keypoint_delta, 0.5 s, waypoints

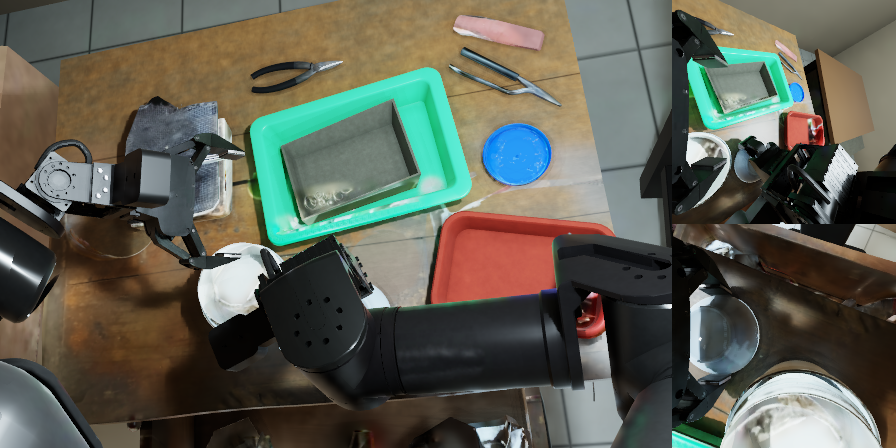R -183 847 155, 0 100 0, -43 0 90, 98. L -270 704 264, 71 69 8, -7 18 -98, 107. Camera 848, -22 92 31, 97 23 0

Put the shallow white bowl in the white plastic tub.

R556442551376483485406462481 L510504486517509577535399513
